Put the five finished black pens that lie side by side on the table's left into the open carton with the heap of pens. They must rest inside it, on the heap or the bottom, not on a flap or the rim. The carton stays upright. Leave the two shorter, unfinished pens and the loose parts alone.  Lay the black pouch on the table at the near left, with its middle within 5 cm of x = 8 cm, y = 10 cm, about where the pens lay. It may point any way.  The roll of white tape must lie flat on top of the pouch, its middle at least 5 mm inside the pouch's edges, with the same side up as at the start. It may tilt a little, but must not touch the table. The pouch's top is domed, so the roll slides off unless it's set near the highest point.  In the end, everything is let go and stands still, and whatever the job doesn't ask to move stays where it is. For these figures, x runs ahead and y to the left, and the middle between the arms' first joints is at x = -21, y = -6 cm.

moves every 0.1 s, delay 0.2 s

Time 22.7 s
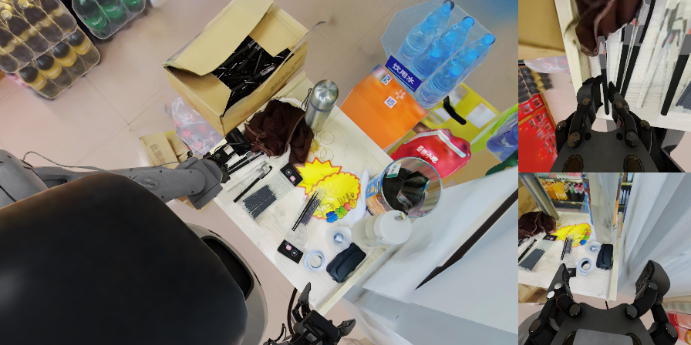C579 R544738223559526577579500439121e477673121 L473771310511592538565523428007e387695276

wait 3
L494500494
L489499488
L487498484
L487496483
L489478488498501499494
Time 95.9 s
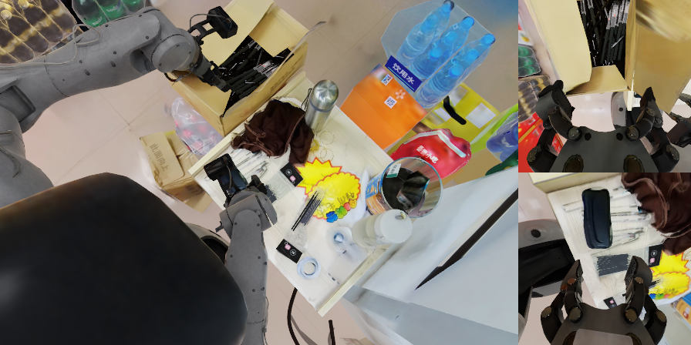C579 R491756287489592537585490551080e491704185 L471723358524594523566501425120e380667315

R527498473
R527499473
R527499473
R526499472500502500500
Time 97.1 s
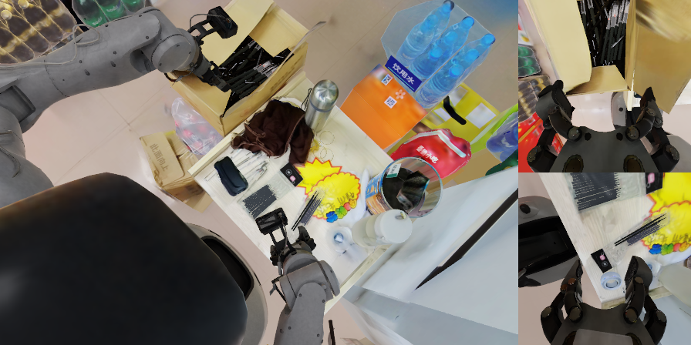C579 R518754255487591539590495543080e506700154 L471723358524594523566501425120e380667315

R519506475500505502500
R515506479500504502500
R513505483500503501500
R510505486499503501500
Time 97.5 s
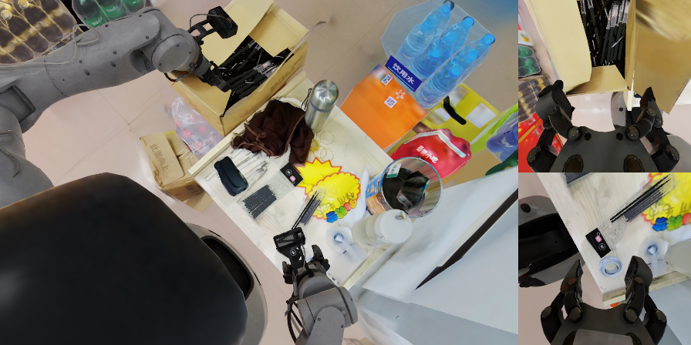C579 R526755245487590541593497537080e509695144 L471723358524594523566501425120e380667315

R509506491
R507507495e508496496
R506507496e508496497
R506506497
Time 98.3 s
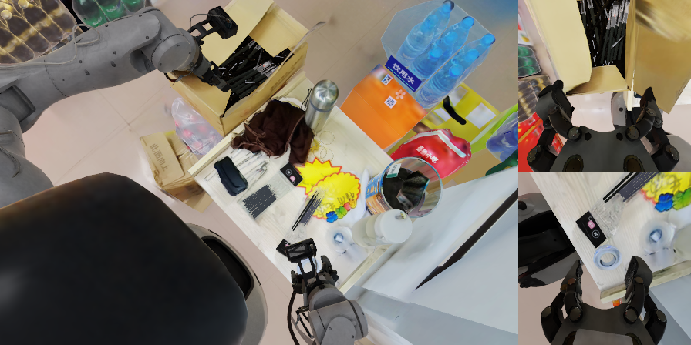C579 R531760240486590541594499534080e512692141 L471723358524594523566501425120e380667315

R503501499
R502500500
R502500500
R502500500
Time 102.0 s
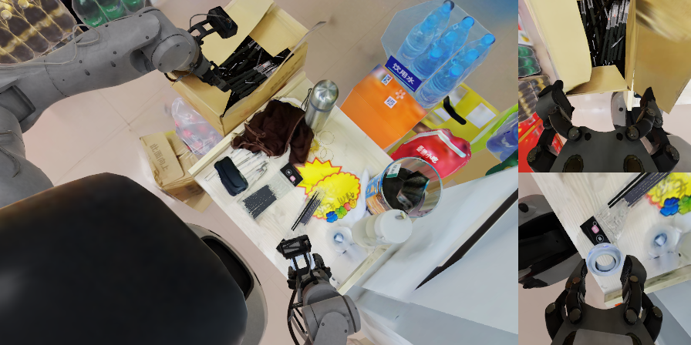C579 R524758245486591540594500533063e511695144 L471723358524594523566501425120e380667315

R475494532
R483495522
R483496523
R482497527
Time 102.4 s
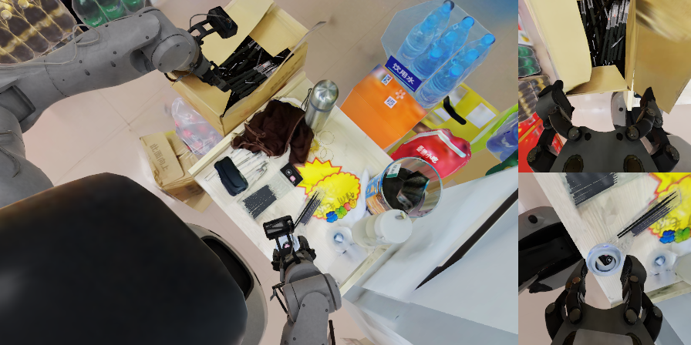C579 R516756255486590541594500534063e507699152 L471723358524594523566501425120e380667315

R475495533e497509528
R484496524e501505519
R485497522
R482497526
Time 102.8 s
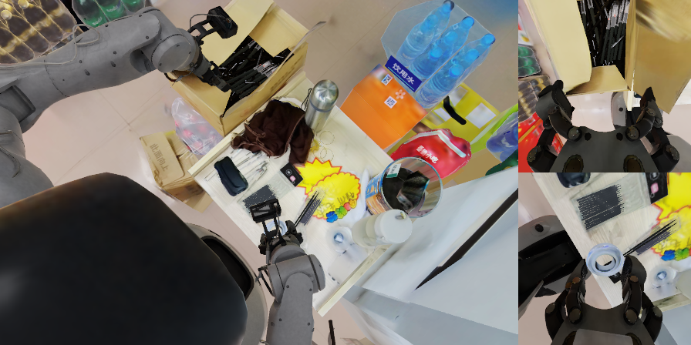C579 R508755265486590541594500534063e505702161 L471723358524594523566501425120e380667315

R475495533
R484496524
R484496523
R482497527
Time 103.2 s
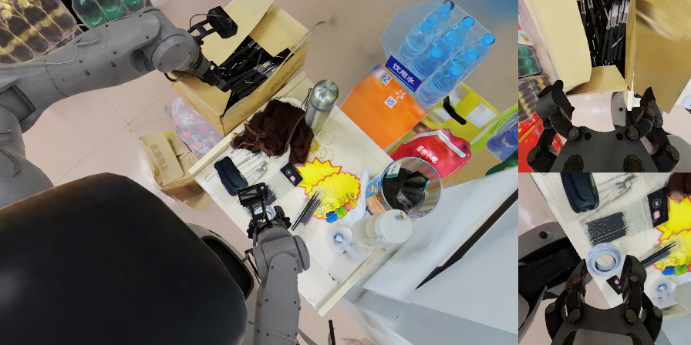C579 R501755274486590541594500534063e502704170 L471723358524594523566501425120e380667315

R476496533
R484496523e500500522
R484496523e500499522
R482497528
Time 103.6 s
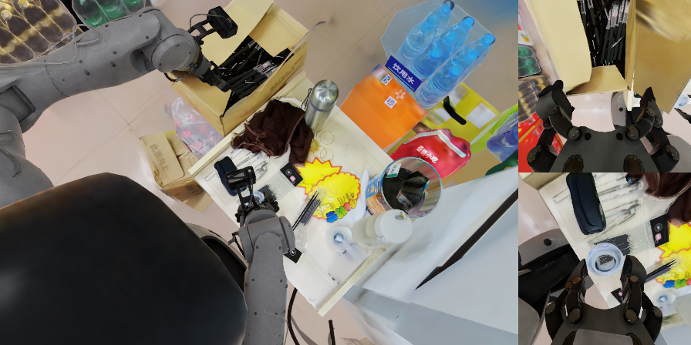C579 R494755283486590541594500533063e499704179 L471723358524594523566501425120e380667315

R477496532
R484495523
R485501522
R485507523
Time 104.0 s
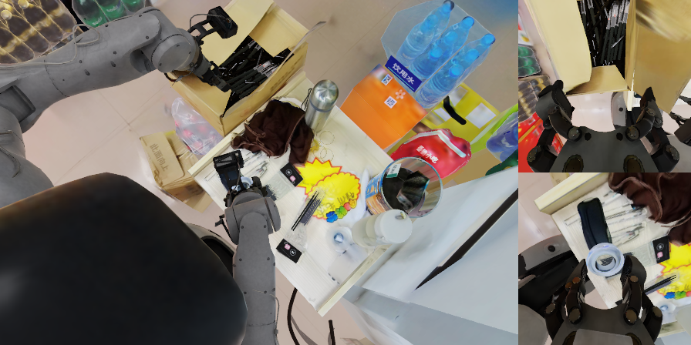C579 R486754292486590541594500534063e497704188 L471723358524594523566501425120e380667315

R484506522
R487504519
R492502514
R495504508
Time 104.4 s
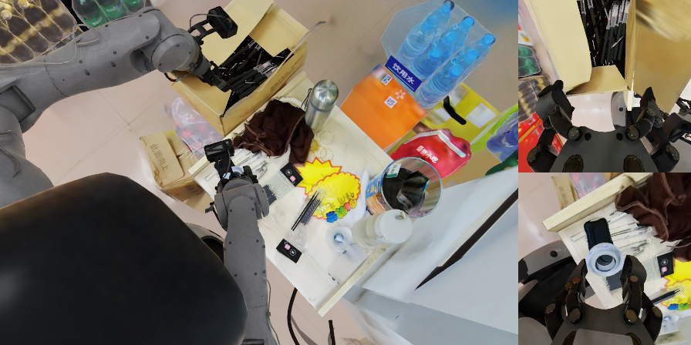C579 R481758300486590541594500533063e495702194 L471723358524594523566501425120e380667315

R498507505
R498508503
R499506503
R499504504e506499504
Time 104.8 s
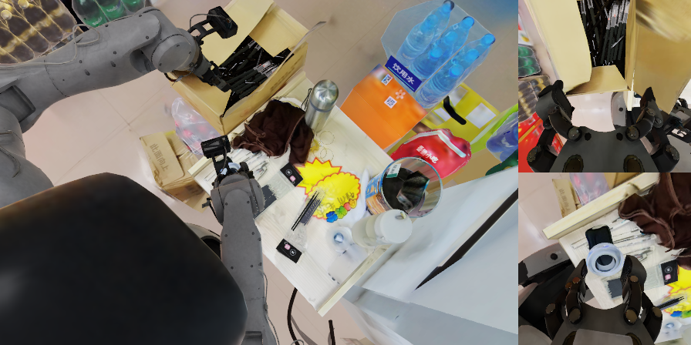C579 R480761301486590541594500533063e495702197 L471723358524594523566501425120e380667315

R499504504e507499505
R500505503
R500505502
R500502502
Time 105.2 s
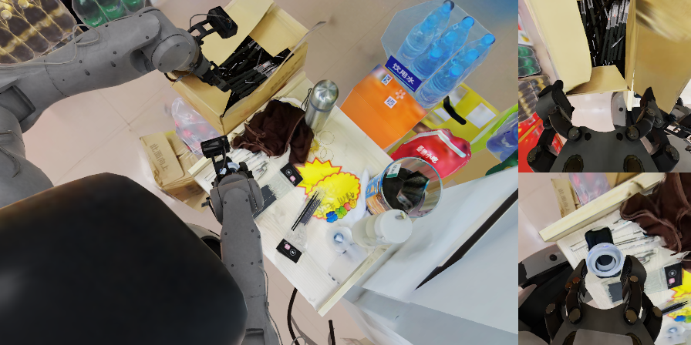C579 R479763302486590541594500533063e496702198 L471723358524594523566501425120e380667315

R500499502
R500499502
R500499502
hold
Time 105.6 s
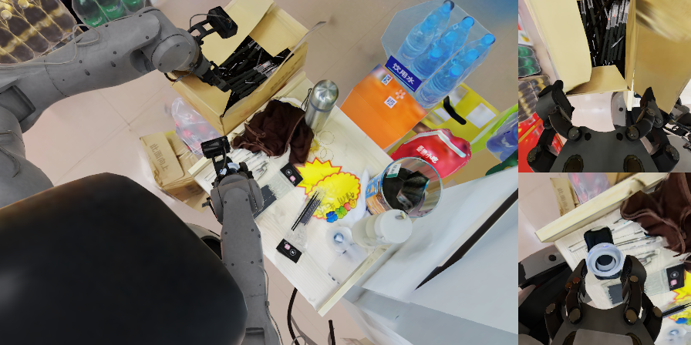C579 R479764302486590541594500533063e496701198 L471723358524594523566501425120e380667315

hold
hold
R500499501500500499518
R500499501500500500518
R500500500500500500514
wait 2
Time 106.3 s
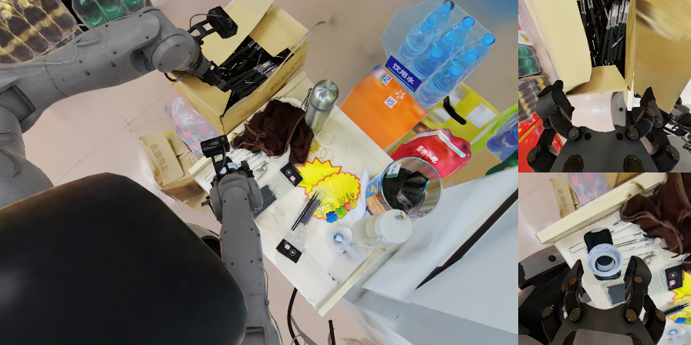C579 R479764303486590541594499533079e496701198 L471723358524594523566501425120e380667315

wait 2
R500485499
R500470499
R510461490501500501508
R520461477501500501508
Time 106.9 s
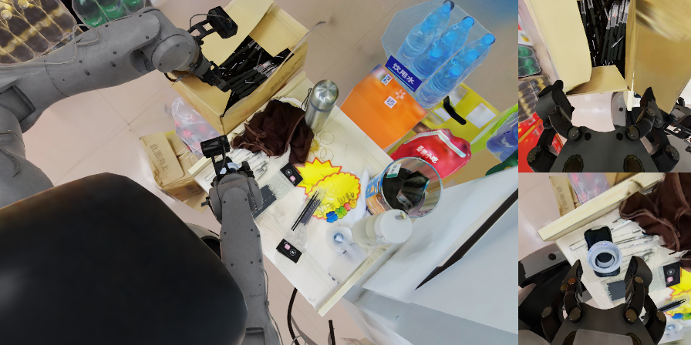C579 R479758302487591540594499533079e497702196 L471723358524594523566501425120e380667315

R525473473501501500514
R523483474500500500511
R522488473499500500506
R516491482
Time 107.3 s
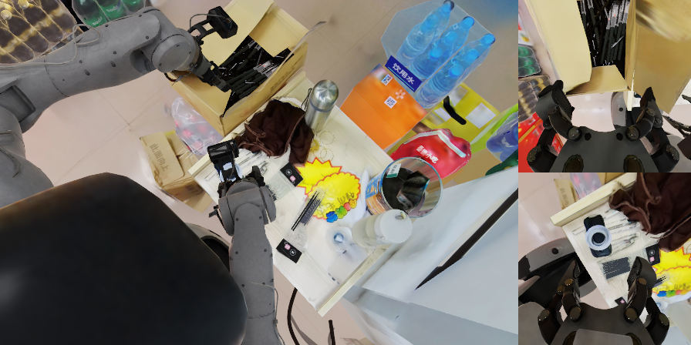C579 R488746293486590540594499534095e500703189 L471723358524594523566501425120e380667315

R515491482501500500510e517500483
R518488477500500500510e521499479
R525487473500500499506
R517490483
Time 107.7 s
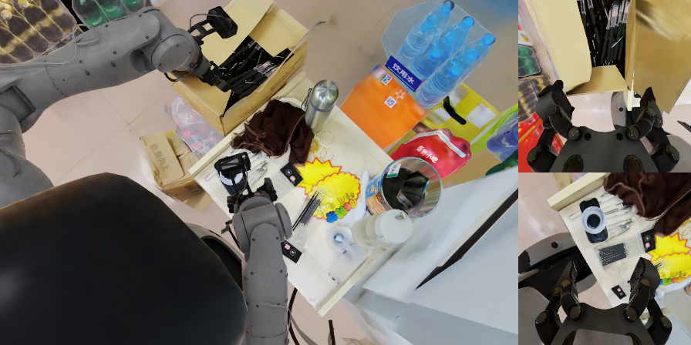C579 R495742284486590540594500534104e505704182 L471723358524594523566501425120e380667315

R516492482500500499510
R516490479500500500510e523495482
R518490480500501500506e528493482
R518492484
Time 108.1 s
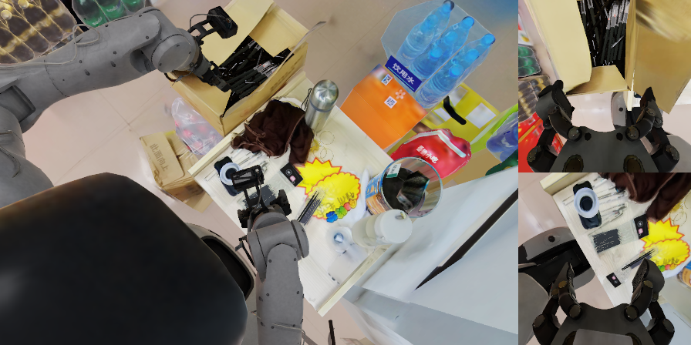C579 R501737276485590541594500533114e511703175 L471723358524594523566501425120e380667315

R512494489
R509495491500500499506e521492491
R506496491500499500506e525490492
R508496493
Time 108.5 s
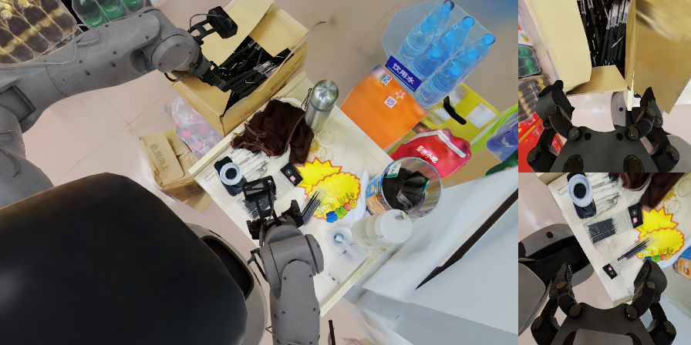C579 R506735271486590541595500533117e519700169 L471723358524594523566501425120e380667315

R507496494
R505496495e518491496
R505497495e523489496
R506497495
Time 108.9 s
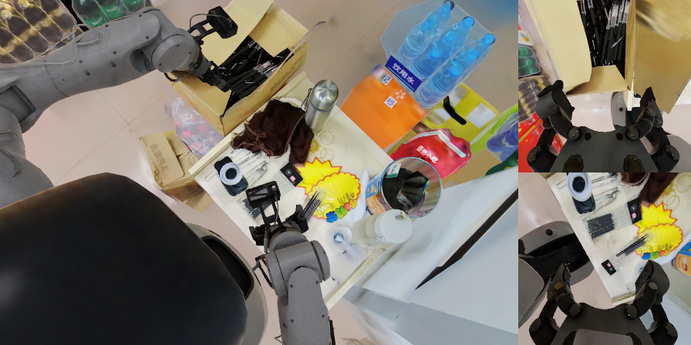C579 R509733269485590541594500533120e525698167 L471723358524594523566501425120e380667315

R504497496
R501498498e511494499
Re510495501
hold
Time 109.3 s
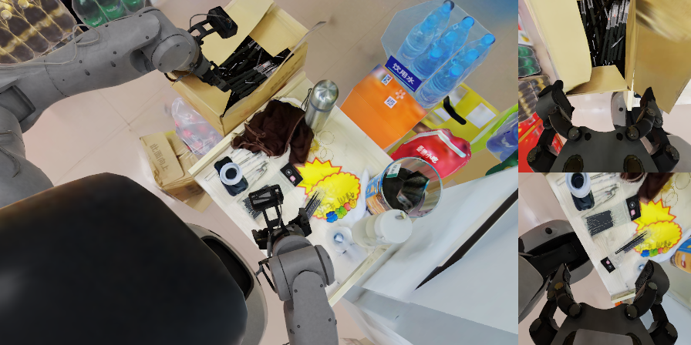C579 R510733267486590541594500533120e530695165 L471723358524594523566501425120e380667315

hold
hold
hold
hold
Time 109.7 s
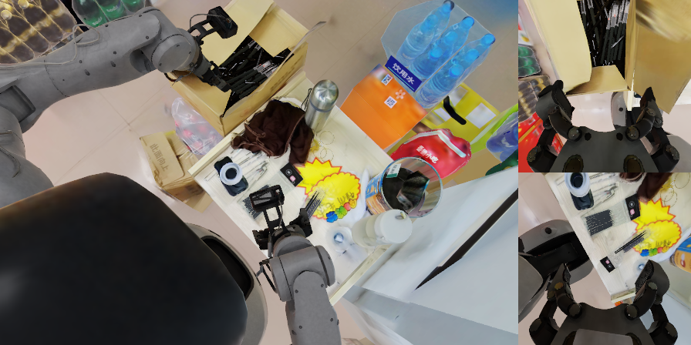C579 R511733267486590541594499534120e532694165 L471723358524594523566501425120e380667315

hold
hold
hold
hold
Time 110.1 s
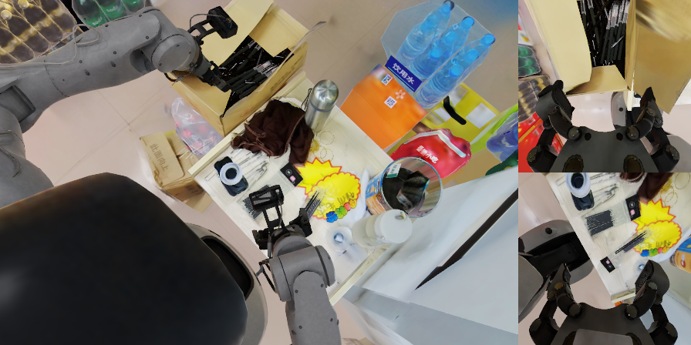C579 R510733267486590541594499534120e532694165 L471723358524594523566501425120e380667315

hold
hold
hold
hold
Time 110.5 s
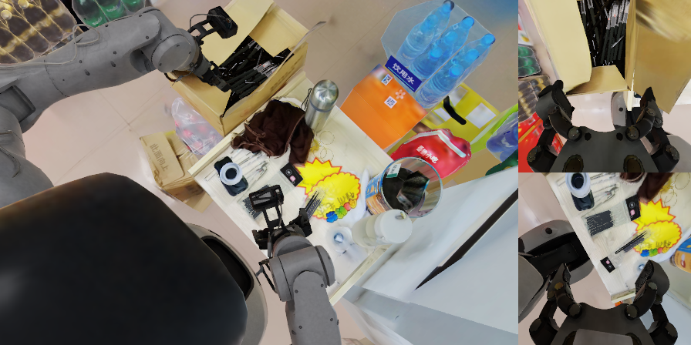C579 R510733267486590541594499534120e532694165 L471723358524594523566501425120e380667315

hold
hold
hold
hold
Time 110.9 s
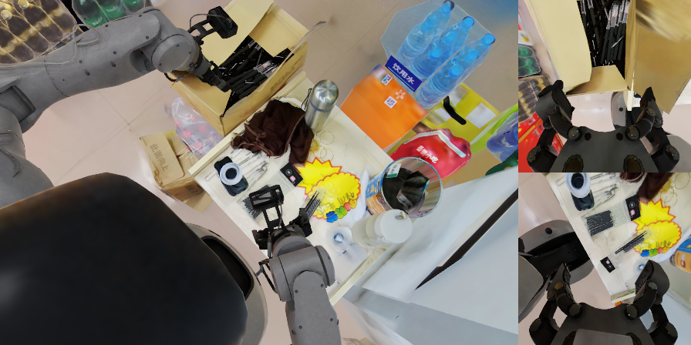C579 R510733267486590541594499534120e532694165 L471723358524594523566501425120e380667315

done
